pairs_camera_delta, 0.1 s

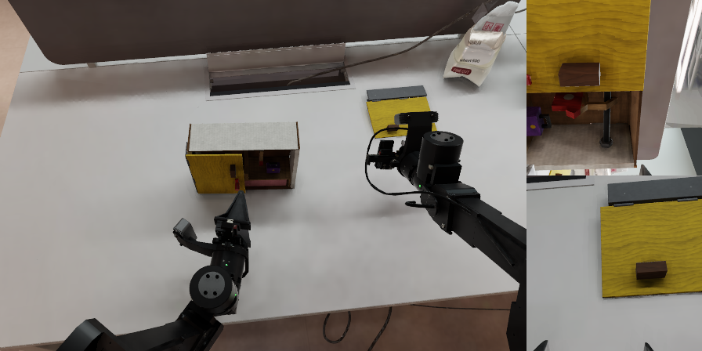R 282 -68 824, -10 -48 87, 99 1 12, 46. L -42 52 701, 15 -86 48, 2 -48 -88, 49. Camera 756, 0 -50 -87

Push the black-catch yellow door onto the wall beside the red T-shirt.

R: position x=+17 y=-12 z=+8 rotation rx=-0.3 ry=+2.4 rz=-2.0 grip=+1 | L: position x=+0 y=+0 z=+0 rotation rx=+0.0 ry=+0.0 rz=-0.1 grip=+1
